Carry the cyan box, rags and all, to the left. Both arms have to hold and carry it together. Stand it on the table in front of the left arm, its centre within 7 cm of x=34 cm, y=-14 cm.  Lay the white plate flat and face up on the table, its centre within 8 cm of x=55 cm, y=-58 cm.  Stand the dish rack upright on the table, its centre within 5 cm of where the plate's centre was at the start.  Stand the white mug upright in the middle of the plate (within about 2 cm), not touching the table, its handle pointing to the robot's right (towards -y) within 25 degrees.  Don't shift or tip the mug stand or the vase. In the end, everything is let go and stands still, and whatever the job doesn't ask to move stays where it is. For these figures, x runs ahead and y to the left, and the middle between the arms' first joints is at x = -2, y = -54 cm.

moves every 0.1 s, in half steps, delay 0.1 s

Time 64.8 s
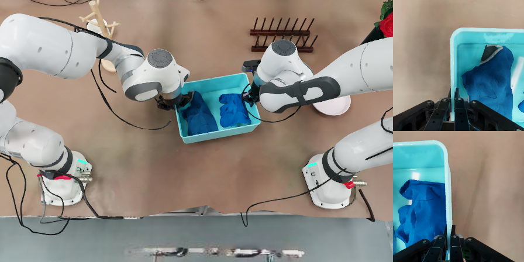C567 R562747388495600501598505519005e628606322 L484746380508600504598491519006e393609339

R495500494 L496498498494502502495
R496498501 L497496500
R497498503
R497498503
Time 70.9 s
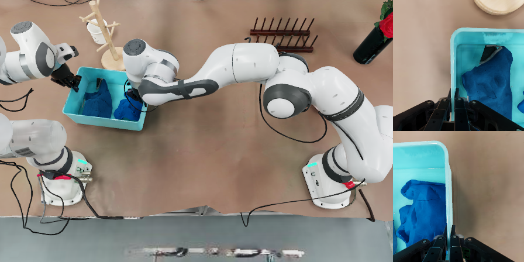C567 R449755391493600498599507487005e567663358 L374754408509600497599491488005e374606327

R499518514507504499495 L497512518504504505495
R498518510504504499495 L497512515503504503495
R497514505 L497512508
R497508503 L495508504
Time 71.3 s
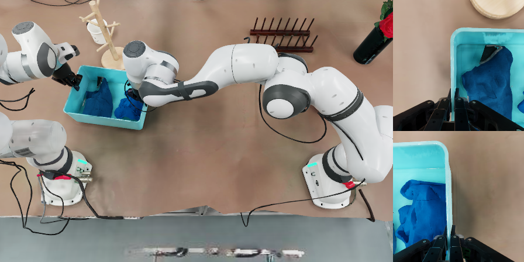C567 R449757392493600501599507486005e567664358 L374755411508600499599492486005e374606328

R497502503 L496504498
L497500497
L499498493
L499498493
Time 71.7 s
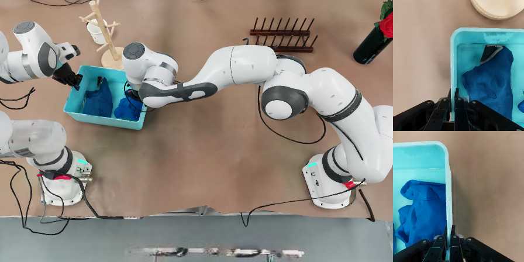C567 R449758392493600501599507485005e566665358 L373756412508600499599492485006e373606331

L499498493
L501498492
L501498492
L501498492
L501498492
L500498494
L500498494
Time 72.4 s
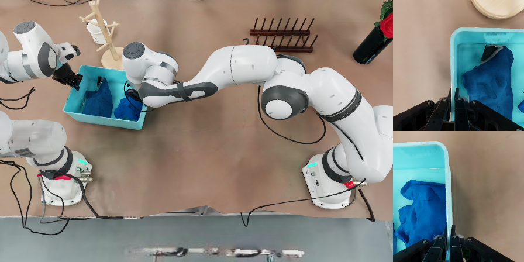C567 R449757392493600501599507485005e567666358 L373756412507600499599493486006e373606331

L500498494
L499498496
L500498497
L500496497
L500496497
R501500502500500500537 L500496497501500502537
R501500502500500500537 L500496500501500502537
R501500502500500500537 L500496500501502502537
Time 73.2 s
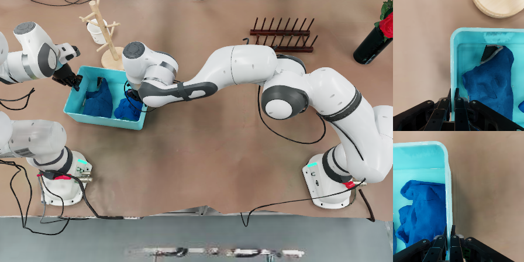C567 R449757392494600501599507486012e567666358 L373756411507600498599493486011e373606330

R502502499500500500524 L500498503502500499526
R500502494500500500511 L501498504502500499514
R499502493 L501500504
R499502493 L501502504
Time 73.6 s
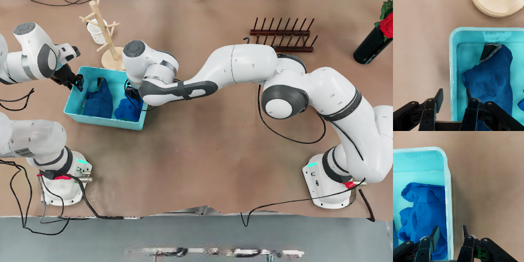C567 R449757393493600501599507485042e567666359 L373755410507600499599493485042e373606329

R499502493 L500502503
R499502493 L500502503
R500502494 L500502503
L500502503
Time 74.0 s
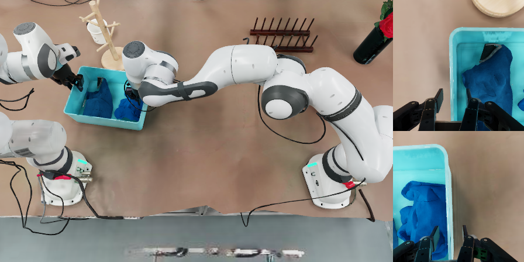C567 R449757392493600501599507486042e567666358 L373755410507600499599493485042e373606329

L500502503
L500502503
R501484502 L498486504
R504466502 L498470504
R507430502 L495434504
R508398501 L494402505
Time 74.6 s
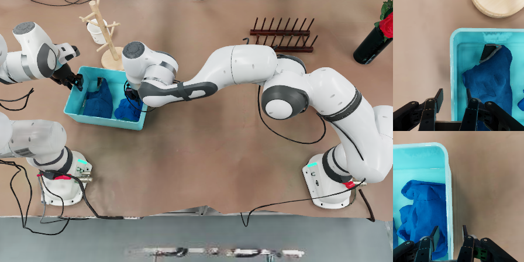C567 R449756392493600501599507486042e567665358 L373754410507600499599493486042e374606327

R527386501 L489386515500496500500
R541388499 L483384523501492502500
R568416500497502500500 L473410542500480506500
R591442501 L466438561497470508500
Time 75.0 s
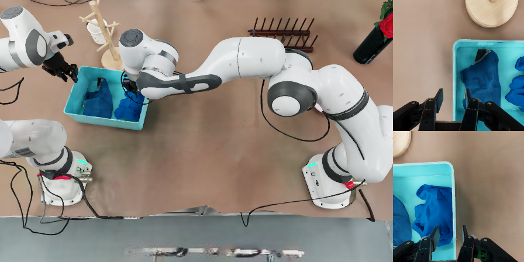C567 R450740394492600503599508486042e571655358 L372738414509600500599491489042e374606316

R629474506494502502500 L458472586492460509500
R657494508495504504500 L451496605489454512500
R686506511497504505500 L447516622486450512500
R706508510500502506500 L446528633484448512500
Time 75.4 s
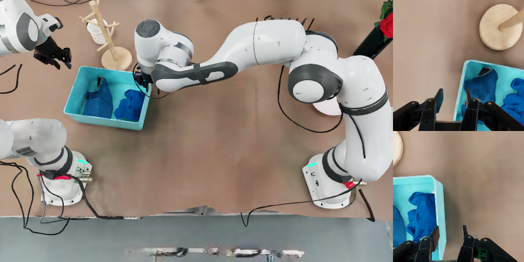C567 R463738398490599503598510483042e581641360 L368731424507600503599493508042e375606319

R712506508500500506485 L447534638482448510500
R715502505501500507485 L445536639484448509500
R711500506501502507487 L445534639485448510500
R707500507502502509500 L447532638485446510500
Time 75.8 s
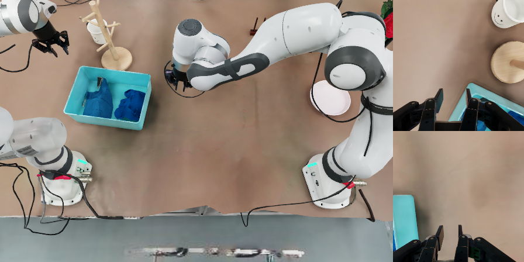C567 R491741403488599503597513481027e598625358 L361733442504600500594496535042e372607338

R701500510502502509500 L453530638486444512500
R695498512503502510500 L457528640486444512500
R692498515505502509500 L466530642486442512500
R687498516505502509500 L475532643485442513500
